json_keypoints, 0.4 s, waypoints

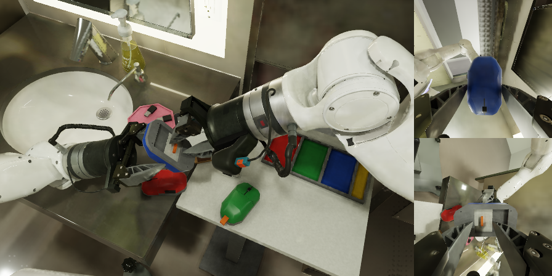R 360 29 265, 0 76 -65, -1 65 76, 33. L 360 64 250, 0 -90 44, 100 0 0, 62. Camera 85 -56 705, 56 8 -83, 15 -99 0
{"right": {"points": [360.4, -62.6, 343.0, 360.3, 11.8, 245.3, 359.9, 46.0, 285.5]}, "left": {"points": [359.7, 171.9, 197.4, 400.7, 64.0, 250.0, 318.9, 63.8, 249.7]}}

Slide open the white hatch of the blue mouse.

{"right": {"points": [359.0, -57.3, 338.8, 358.7, 27.8, 253.6, 358.6, 40.7, 268.9]}, "left": {"points": [359.2, 171.5, 197.0, 379.6, 63.7, 249.6, 339.2, 63.5, 249.5]}}
